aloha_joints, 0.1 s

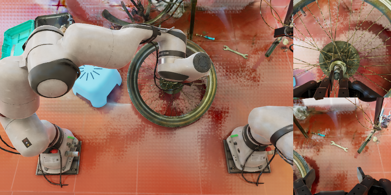R joints -3 -65 -10 -162 -6 127 -6, 350 -544 408, 50 -1 -86, -2 -100 0, 89. L joints -51 29 -24 -100 37 121 -61, 280 -123 175, 33 10 -94, -50 -82 -27, 15. Camera -198 22 1067, 39 0 -92, -1 -100 -1
[-0.893, 0.502, -0.412, -1.745, 0.649, 2.109, -1.059, 0.17, -0.047, -1.131, -0.171, -2.823, -0.107, 2.220, -0.113, 1.00]

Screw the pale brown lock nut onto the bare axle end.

[-0.882, 0.510, -0.424, -1.744, 0.661, 2.110, -0.866, 0.00, -0.047, -1.131, -0.171, -2.823, -0.107, 2.220, -0.113, 1.00]
